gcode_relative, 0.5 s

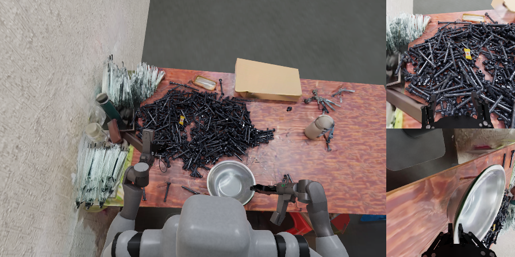R 255 -232 79, 19 63 -75, 18 73 66, 9. L 469 226 128, 80 -15 -58, -16 -99 3, 70. Camera -3 33 1217, 45 2 -89, 2 -100 -1

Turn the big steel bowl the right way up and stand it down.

T1 G91 G1 X0.4 Y0.3 Z0.0 A-0.1 B-0.3 C0.3 S0.0
